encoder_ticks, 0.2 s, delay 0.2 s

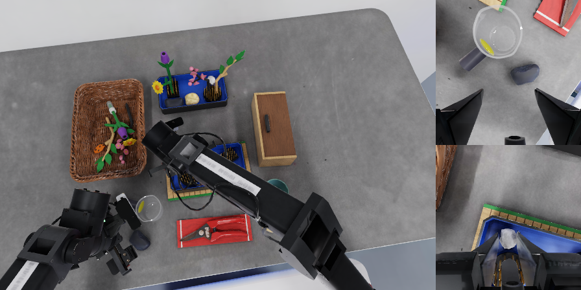R joints 45 139 119 -52 10 26, 403 60 36, 34 9 -94, 28 -96 1, 24. L joints -18 78 48 -51 3 45, 229 215 67, 12 -10 -99, -89 -46 -6, 74. Camera 161 0 743, 36 -5 -93, -13 -99 0
2559,3634,3397,1462,2159,2349,24,1846,2935,2598,1471,2085,2560,74

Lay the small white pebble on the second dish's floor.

2559,3634,3396,1462,2159,2349,0,1809,2920,2580,1479,2091,2433,75
